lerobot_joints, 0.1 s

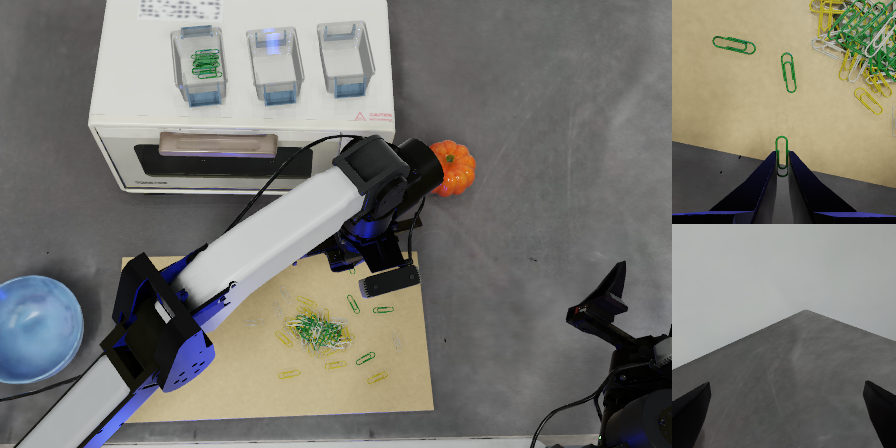R joints -35 2 10 -10 -12 18, 210 -403 197, 91 -40 -7, -41 -86 -30, 88. L joints -53 147 144 -87 -1 111, 300 -86 55, 0 1 -100, -27 96 1, 6. Camera -5 2 857, 41 -8 -91, -3 -100 7
{"right_j1.pos": -35.2, "right_j2.pos": 2.5, "right_j3.pos": 10.3, "right_j4.pos": -10.3, "right_j5.pos": -11.9, "right_j6.pos": 18.4, "right_grip.pos": 100, "left_j1.pos": -53.1, "left_j2.pos": 147.3, "left_j3.pos": 144.5, "left_j4.pos": -87.3, "left_j5.pos": -0.7, "left_j6.pos": 110.9, "left_grip.pos": 7}

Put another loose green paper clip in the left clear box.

{"right_j1.pos": -35.2, "right_j2.pos": 2.5, "right_j3.pos": 10.3, "right_j4.pos": -10.3, "right_j5.pos": -11.9, "right_j6.pos": 18.4, "right_grip.pos": 100, "left_j1.pos": -50.7, "left_j2.pos": 135.0, "left_j3.pos": 136.3, "left_j4.pos": -85.1, "left_j5.pos": -1.6, "left_j6.pos": 101.4, "left_grip.pos": 0}
